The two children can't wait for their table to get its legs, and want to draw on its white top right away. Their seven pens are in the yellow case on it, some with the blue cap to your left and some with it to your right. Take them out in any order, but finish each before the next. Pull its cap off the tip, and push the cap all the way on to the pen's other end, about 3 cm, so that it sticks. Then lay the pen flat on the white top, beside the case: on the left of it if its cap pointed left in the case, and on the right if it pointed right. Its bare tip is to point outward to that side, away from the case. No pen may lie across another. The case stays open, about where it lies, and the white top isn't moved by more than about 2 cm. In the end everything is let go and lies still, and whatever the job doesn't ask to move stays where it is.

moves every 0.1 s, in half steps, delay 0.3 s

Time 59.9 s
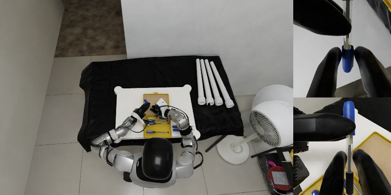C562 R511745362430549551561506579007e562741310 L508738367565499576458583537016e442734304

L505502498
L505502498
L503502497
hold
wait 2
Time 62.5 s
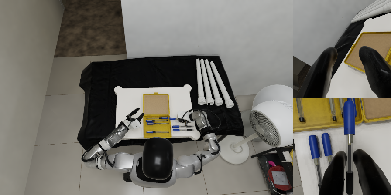C562 R561773354451584522507478597007e584726298 L494737354563504578568547443028e435735284

R522520498 L475500477444496426500
R515514500 L475500477444496426500
R512506498 L480502479450500432500
R509506499 L482502480454502438500
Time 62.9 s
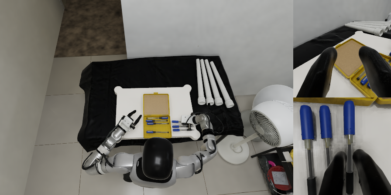C562 R563779354450583523503476597007e583729298 L490738352561504579579499439028e436738277

R509502499498502499514 L488504482462502450500
R509502499500502500512 L488508487466500461500
R510500497501502498508 L497508490479502478500
R509500499 L501510492487502490500
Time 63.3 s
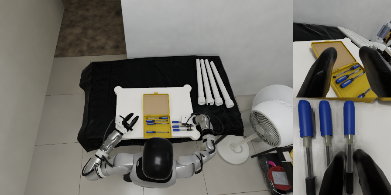C562 R564780354450584523503476597013e582730299 L486738349561500579569451447028e437738272

R506500500 L503510493493504497500
R504500500 L505512493494504500500
R504500500 L505512493496504500500
L503514493495502502500
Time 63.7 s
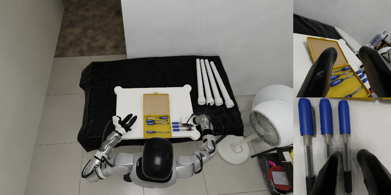C562 R564780353450584523503475597017e582730299 L485738348561500580565443450028e437737271

L502512494
L501508496
hold
hold
